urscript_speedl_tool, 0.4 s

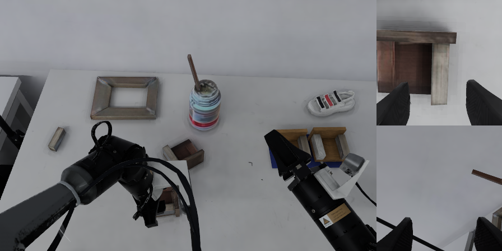R 146 481 291, -51 -12 85, 32 89 32, 46. L -70 678 267, 18 98 6, 18 3 -98, 41. Camera 762, 0 83 56, 100 0 0

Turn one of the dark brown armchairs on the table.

speedl(in_tool([-0.060, -0.190, -0.136, 0.62, -0.41, 1.07]), a=5) # right
rq_move(124) # right
speedl(in_tool([0.001, 0.000, 0.000, 0.00, 0.00, 0.00]), a=5) # left
rq_move(138) # left
